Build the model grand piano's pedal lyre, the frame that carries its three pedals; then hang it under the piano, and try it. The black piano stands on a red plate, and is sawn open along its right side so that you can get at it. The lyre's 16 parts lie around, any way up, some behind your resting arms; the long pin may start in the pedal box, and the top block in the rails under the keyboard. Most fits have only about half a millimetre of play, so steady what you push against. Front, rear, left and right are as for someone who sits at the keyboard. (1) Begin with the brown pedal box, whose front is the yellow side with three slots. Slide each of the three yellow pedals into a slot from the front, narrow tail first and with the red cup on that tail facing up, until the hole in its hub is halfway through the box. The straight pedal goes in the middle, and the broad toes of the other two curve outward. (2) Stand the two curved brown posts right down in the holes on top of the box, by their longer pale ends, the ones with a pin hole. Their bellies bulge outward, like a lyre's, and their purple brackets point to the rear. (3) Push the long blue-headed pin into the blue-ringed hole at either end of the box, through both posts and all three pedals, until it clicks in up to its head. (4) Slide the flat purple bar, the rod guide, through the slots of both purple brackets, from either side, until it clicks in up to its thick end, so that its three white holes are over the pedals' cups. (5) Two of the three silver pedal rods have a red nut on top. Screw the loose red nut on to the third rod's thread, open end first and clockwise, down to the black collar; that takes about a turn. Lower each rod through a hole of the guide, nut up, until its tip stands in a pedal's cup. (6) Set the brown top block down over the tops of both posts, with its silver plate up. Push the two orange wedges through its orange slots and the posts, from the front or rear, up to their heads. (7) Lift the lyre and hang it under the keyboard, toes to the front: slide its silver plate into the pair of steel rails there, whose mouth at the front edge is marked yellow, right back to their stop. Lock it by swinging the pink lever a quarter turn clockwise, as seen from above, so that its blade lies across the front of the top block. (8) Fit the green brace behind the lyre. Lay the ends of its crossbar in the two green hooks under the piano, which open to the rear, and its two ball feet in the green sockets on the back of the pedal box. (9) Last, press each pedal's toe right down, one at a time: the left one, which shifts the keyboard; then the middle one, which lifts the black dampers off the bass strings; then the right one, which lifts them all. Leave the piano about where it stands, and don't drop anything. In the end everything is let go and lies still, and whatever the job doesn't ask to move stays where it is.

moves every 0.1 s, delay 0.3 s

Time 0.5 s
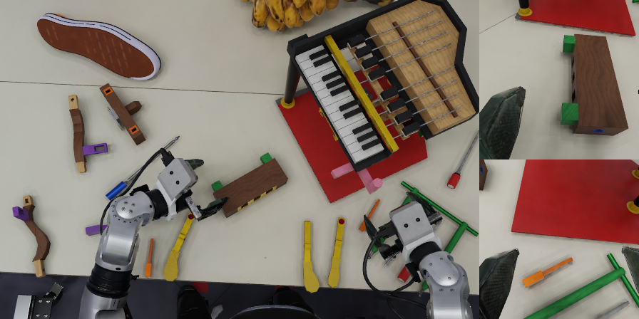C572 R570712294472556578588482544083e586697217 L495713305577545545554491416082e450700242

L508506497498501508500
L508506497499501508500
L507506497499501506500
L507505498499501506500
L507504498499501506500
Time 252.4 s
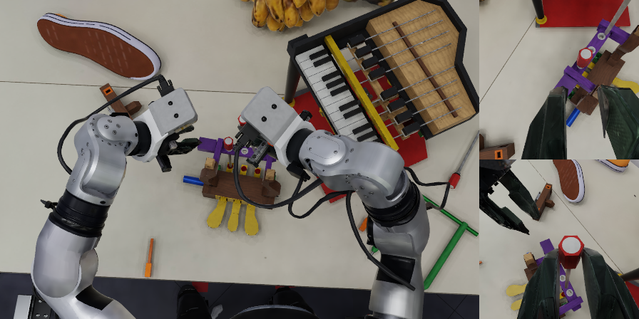C572 R505664314437557553561494579016e558658273 L488681315563572530543500410023e449656260

R492500498501499503490
R495501498
R495501497
R495497497e505497498
R495494498e504494498
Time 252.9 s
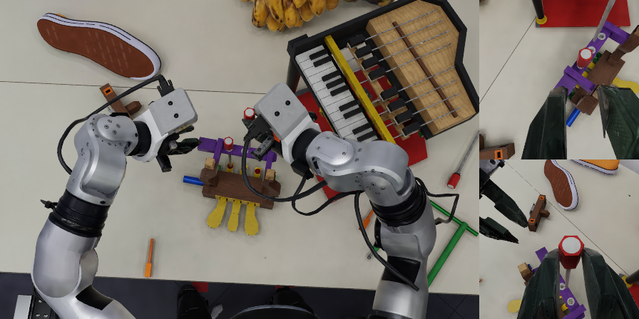C572 R507666317436551558567500574016e562663273 L488681315563572530543500410023e449656260

R495493498
R493492497502498501490
R495491497502498501490
R496490498502498501490
R497493498
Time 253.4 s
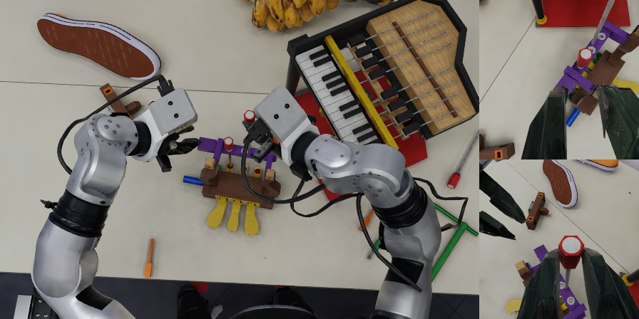C572 R507668317436551558567500574016e564663272 L488681315563572530543500410023e449656260

R499497500
hold
hold
R499501500
R498503500
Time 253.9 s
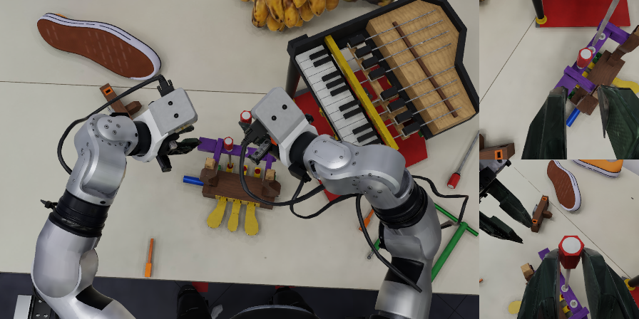C572 R505666316435550557565499576016e563662272 L488681315563572530543500410023e449656260

R498503500
R500502500
hold
hold
hold
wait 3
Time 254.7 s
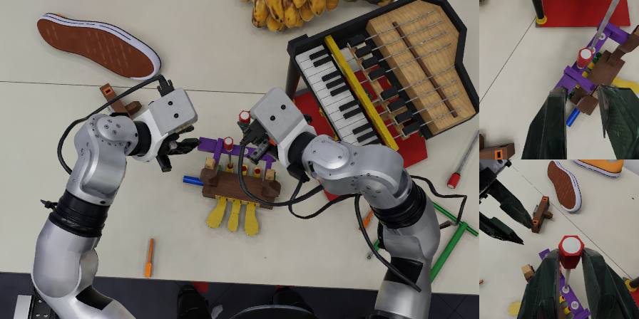C572 R505666316434549557566500576016e563663272 L488681315563572530543500410023e449656260

hold
R500503500499500501490
R500504500
R500503500
hold
R500501500
R500503500
